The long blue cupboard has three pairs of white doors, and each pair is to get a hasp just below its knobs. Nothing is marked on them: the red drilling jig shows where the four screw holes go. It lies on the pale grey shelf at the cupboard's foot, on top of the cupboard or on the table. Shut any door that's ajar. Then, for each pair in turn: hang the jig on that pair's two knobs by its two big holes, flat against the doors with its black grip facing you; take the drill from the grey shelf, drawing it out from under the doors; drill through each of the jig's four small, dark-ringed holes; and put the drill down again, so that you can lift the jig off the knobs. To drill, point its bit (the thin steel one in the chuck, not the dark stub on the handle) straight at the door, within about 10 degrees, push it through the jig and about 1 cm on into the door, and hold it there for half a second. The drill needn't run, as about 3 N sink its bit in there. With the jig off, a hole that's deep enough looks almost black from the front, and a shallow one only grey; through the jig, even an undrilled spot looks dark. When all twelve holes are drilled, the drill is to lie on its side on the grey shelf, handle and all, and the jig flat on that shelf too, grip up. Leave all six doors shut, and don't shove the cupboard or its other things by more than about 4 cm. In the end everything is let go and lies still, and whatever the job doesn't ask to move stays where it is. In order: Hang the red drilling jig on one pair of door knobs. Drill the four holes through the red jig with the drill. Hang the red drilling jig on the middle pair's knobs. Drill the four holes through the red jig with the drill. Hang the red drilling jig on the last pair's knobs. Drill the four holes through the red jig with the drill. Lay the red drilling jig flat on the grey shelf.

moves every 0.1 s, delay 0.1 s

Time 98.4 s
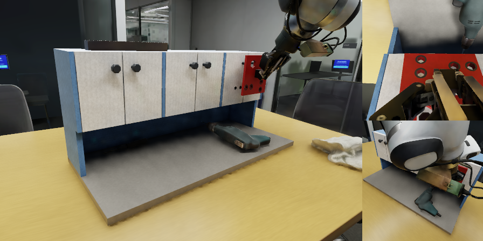C518 R569525457467584543420500440021e616426326

R499501502
R499501502
R499501502
R499501502
R499501502
R499501502
R499501502
R499501502
R499501502
R499501502
R499501502
R499500502
R499500502
R499499502
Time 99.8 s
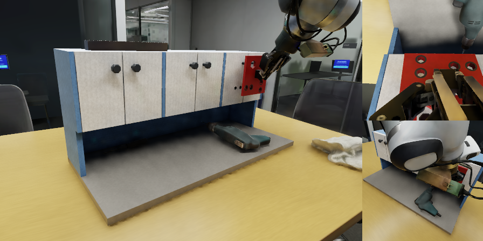C518 R569526457468584543420500440021e616426326

R499499502
hold
hold
hold
hold
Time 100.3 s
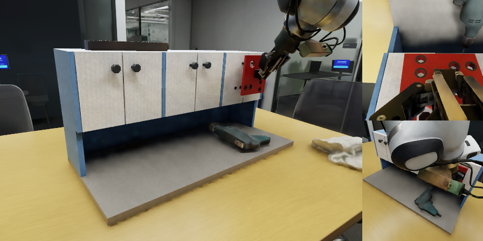C518 R569525458467584543420500440021e616427326

hold
R495497486495499497490
R489494472491499494490
R486492463488500492490
R478490459491501494490
R473490459494502496490
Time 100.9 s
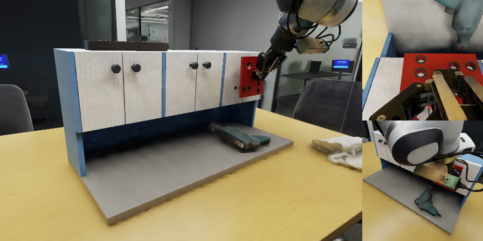C518 R565525453471588537422500438021e616426325

R468494458496502498490
R478498464497502498490
R479500464497502498490
R479500464498503498490
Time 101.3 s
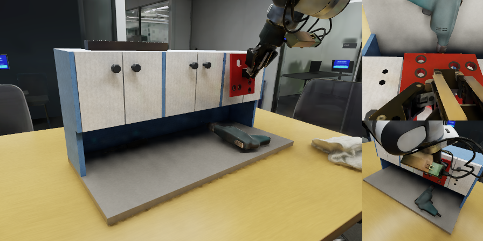C518 R554523445472590534422499437021e615425321

R474500462498503498490
R481499467499503498490
R479499467499502498490
R479499467500503498490
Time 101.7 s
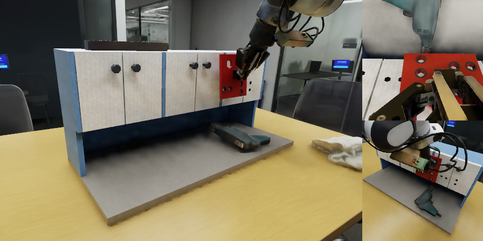C518 R545524437472590533422499437021e615425318

R474499465500503498490
R481499470500503499490
R480499471
R483499473501503499490
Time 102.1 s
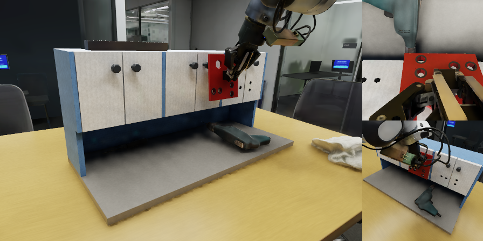C518 R536524429472590532422498437021e614425316

R483499474501503498490
R484499475501503498490
R489499479501503498490
R493499486501503499490
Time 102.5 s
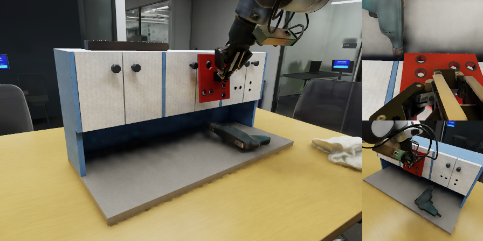C518 R528524423472591532422498438021e613425315

R495499491501503499490
R496499495501502498490
R495499496501502498490
R494499498
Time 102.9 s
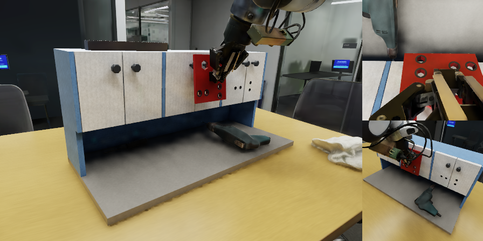C518 R525524421472591532422498438021e612425315

R493499499
R492500500
R494501500
R496502500
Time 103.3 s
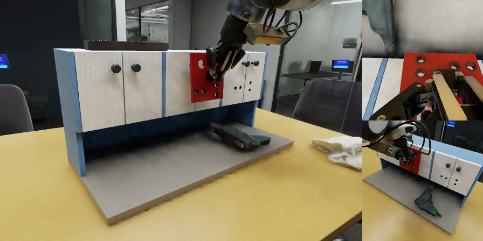C518 R522523421472590533422499438021e612425315

R499502499
hold
R501501499
R502501499
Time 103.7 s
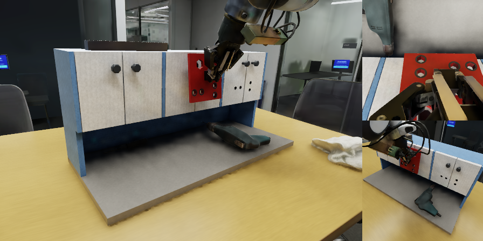C518 R521523421472590533422499438021e611425316

R502501499
R502501499
R503500500
R503500500
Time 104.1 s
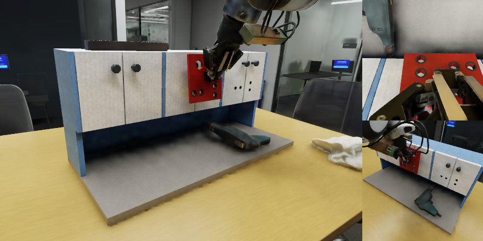C518 R521523420474591533421500439021e611425316

R502500501
R502500501
hold
hold
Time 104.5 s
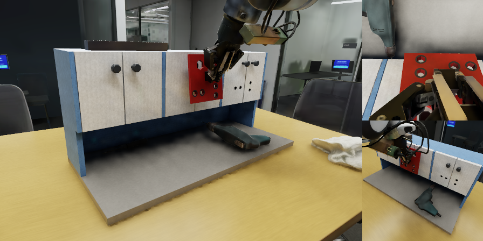C518 R522523421474591533421500439021e611425316

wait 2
R498499501
R497499504
R496500506
R494500508501501501490
R495501507
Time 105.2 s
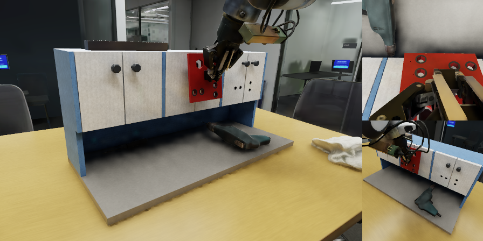C518 R521523421474591534421500439021e611425317

R496502505
R497503503
R497505503
R497506503
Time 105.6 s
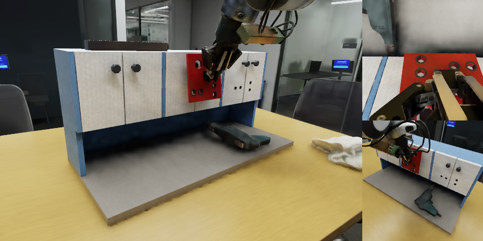C518 R521523422475591534420500440021e611425318

R497506503
R495504505
R494502507502500503490
R494501507503500503490
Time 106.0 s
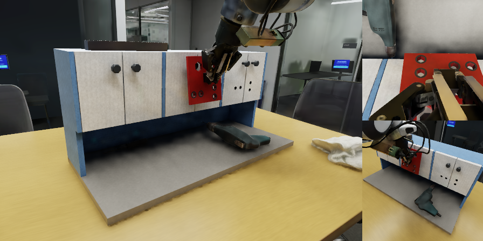C518 R521525422475591533420500440021e610426319

R494501506503500503490
R495501505502500502490
R495501505502500503490
R496501505
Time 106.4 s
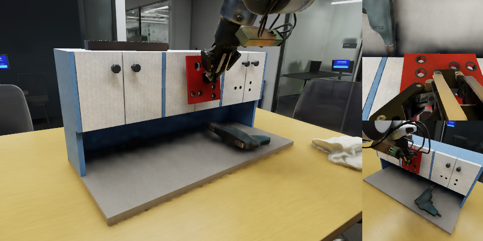C518 R520525423475591534420501440021e610426319

R496501504
R497502502
hold
hold
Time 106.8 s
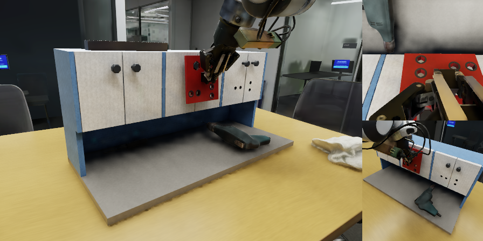C518 R519525424473590535420500440021e610426320

hold
R501500498
R501500498
R501500498
R501500498
R501500498
R501500498
R501500498
R501500498
R501500498
R501500498
R501500498
R501500498
R501500498
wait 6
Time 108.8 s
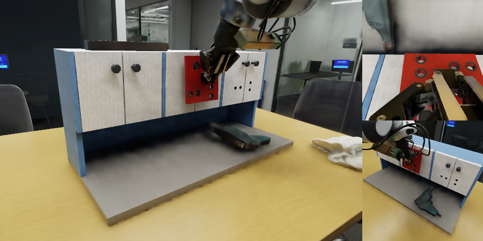C518 R519525424472589535420499440021e610426320

R498500503501500501490
R496501506503500502490
R494501509505500503490
R492501512506500504490
R492502514507500504490
R491502516507500504490
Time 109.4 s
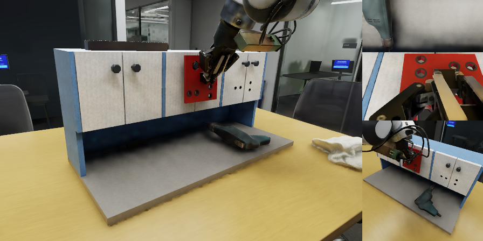C518 R518525424470587538420499440021e610426320

R492503516506500503490
R494502514504499502490
R495501512503499501490
R496504511
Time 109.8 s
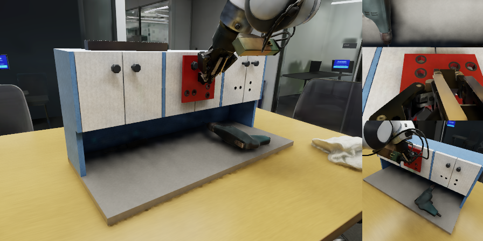C518 R517525426468585542420499440021e609426321

R496507511
R496508511
R496508510
R496508509
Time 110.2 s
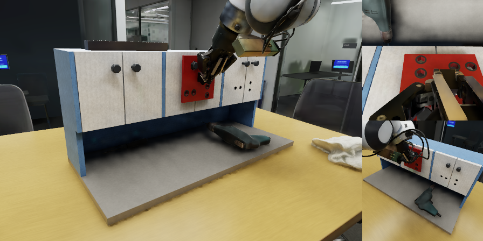C518 R517526426468585542420500440021e609426322

R496507509
R496507508
R496507508
R497507508
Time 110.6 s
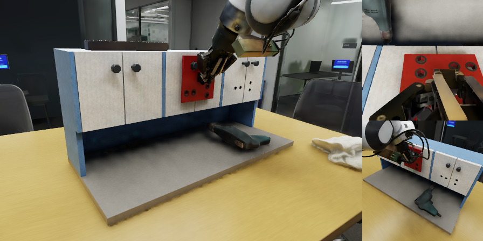C518 R517526427468584543420500440021e609426322

R497507508
R497506506
R498505505
R498504503
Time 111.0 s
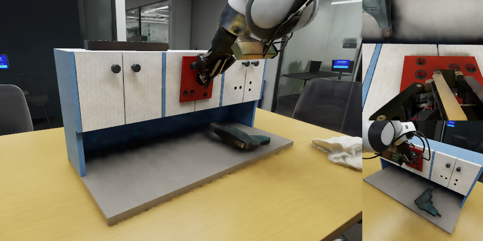C518 R516527428467584543421500439021e609427323

R499501502
R499497502
R499497502
R499495503
R498492504
R497493505
R496493506
R497495504
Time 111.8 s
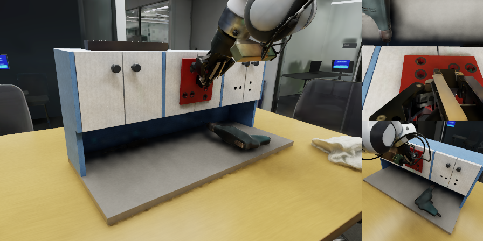C518 R516528428467584543421500439021e608427324

R499496503
R499496503
R499496503
R499496503
R499496503
R499496503
R499496503
R499496503
R499496503
R499496503500500500517
R499496503500500500517
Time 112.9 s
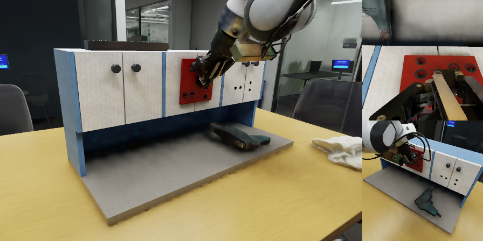C518 R516528428467584543421500439021e608427325

R499496503500500500517
R499495502500500500509
R500494501
R502494499
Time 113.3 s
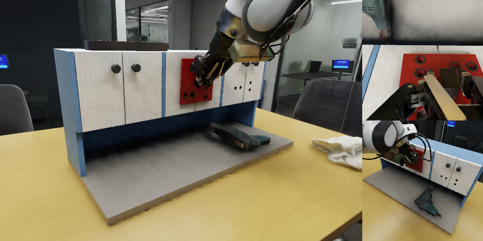C518 R515528429467584543421500439038e608428326

R503496498
R503497497
R503498497
R503498497
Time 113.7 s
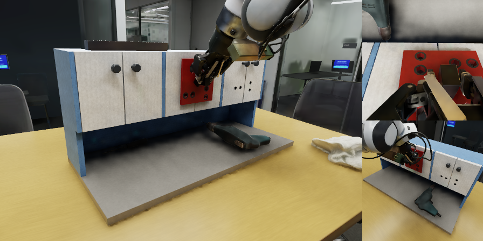C518 R515528430467584543421500439038e608428326

R503498497
R509498488
R514499479
R526508474499500499540
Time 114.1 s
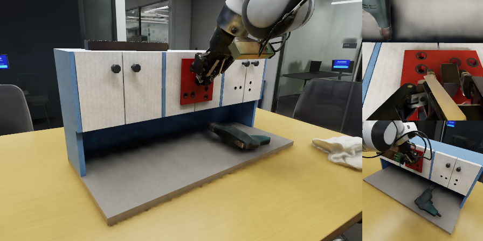C518 R516527429467584543420500440038e608427324

R534515471497500498540
R532516475497500498540
R532522489496500497536
R531527502494501496527
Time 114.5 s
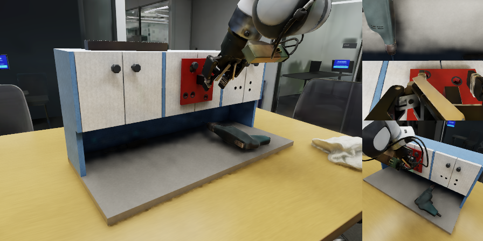C518 R524530423469586540420499440065e611426319

R531534512492501495517
R521527512494500497508
R518530515494500497500
R516533518493500496500
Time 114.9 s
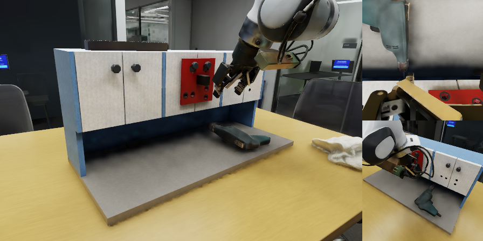C518 R533537424474590534419499441087e611426321

R519537522491501495500
R512529520493500497500
R513531522493500497500
R515534522493500497500
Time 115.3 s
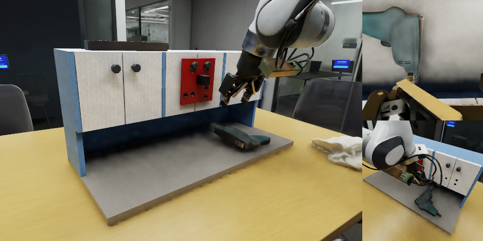C518 R540546428478594528419498442087e610427327

R517536523492501496500
R513531521493501497500
R511528520494500497500
R508525518495500497500
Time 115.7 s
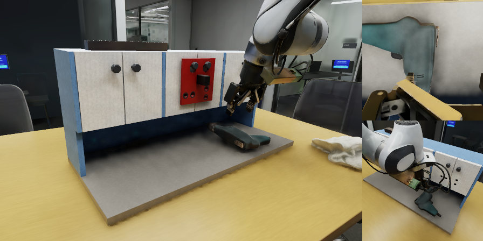C518 R546553432483596521418498443087e609430333

R508523516495500498500
R507521515496500498500
R506519514497500498500
R505517513
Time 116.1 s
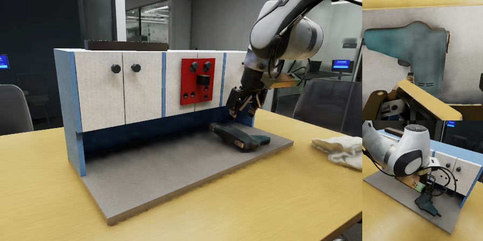C518 R549558435485598516418497443087e608432338

R504515512498500498500
R504514511
R504514511498499498500
R505514511
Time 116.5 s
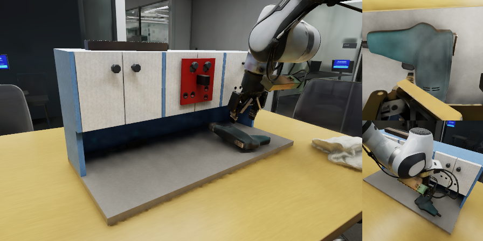C518 R550561436486598514417496444087e607433341

R503512510
R502510509
R501509508
R500508507
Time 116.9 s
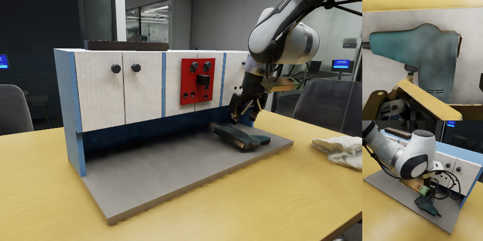C518 R551562437487598513417496444087e607434343

R500507507
R500507506
R501505505
R500503503
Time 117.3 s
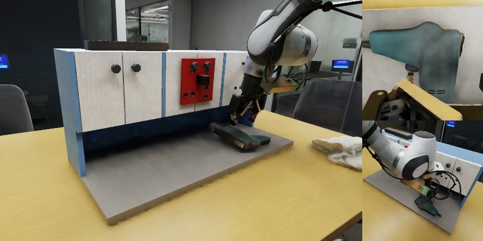C518 R551564438487598513418497443087e607435344

hold
hold
hold
hold
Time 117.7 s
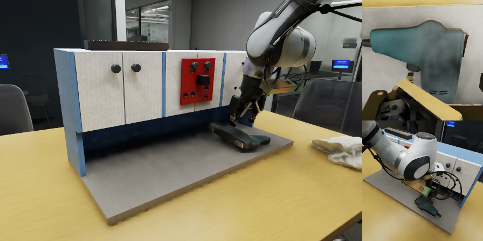C518 R551565439487598513418497443087e606436345

hold
hold
hold
hold
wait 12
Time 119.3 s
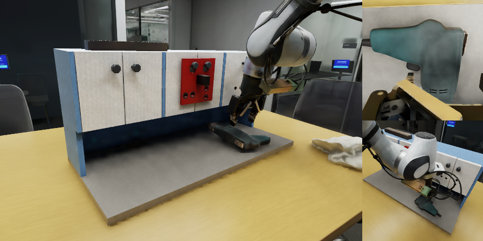C518 R551564439487598513418497443087e606436345

hold
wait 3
R497509505
R494518509
R491526513
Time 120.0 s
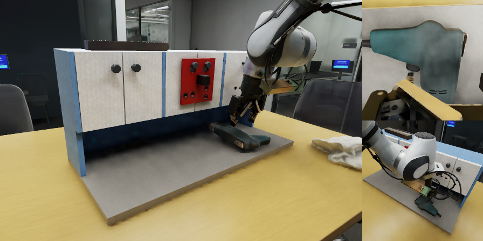C518 R551564439487598513418497443087e606436345

R489533516
R490529516
R491528517499501500500
R492525517
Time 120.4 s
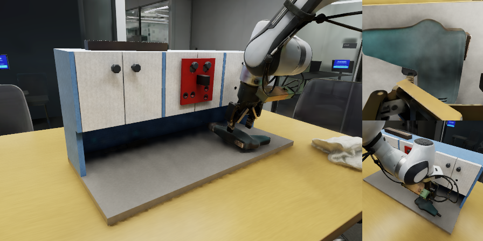C518 R549571440487598513418497443087e605438349

R494520516
R495520515
R496519514
R497518513
